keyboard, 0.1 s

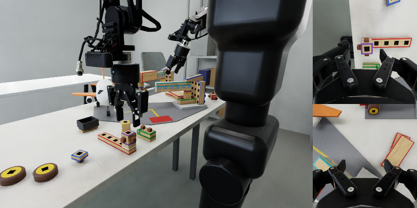R 83 124 977, -35 91 23, 61 4 79, 86. L -81 194 461, 0 100 0, -76 0 65, 67. Camera 296, 0 29 96, 100 0 0

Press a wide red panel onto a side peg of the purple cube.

R> d7 f6 w7 k1 e3 l2
